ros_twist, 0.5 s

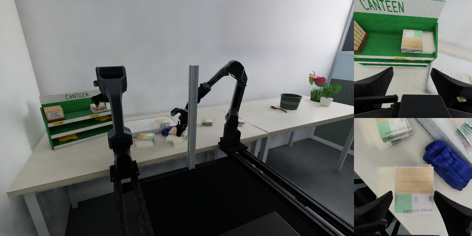R 158 -61 71, 21 24 -95, 75 -66 0, 92. L 357 344 228, 68 22 -70, 31 -95 0, 87. Camera -714 328 519, 86 -36 -36, -38 -93 1

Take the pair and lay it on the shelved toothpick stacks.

right_twist: {linear: {x: -0.005, y: -0.003, z: -0.040}, angular: {x: 0.02, y: -0.02, z: 0.05}}
right_gripper: {position: 0.083}
left_twist: {linear: {x: -0.031, y: -0.105, z: -0.036}, angular: {x: 0.09, y: 0.21, z: -0.71}}
left_gripper: {position: 0.100}
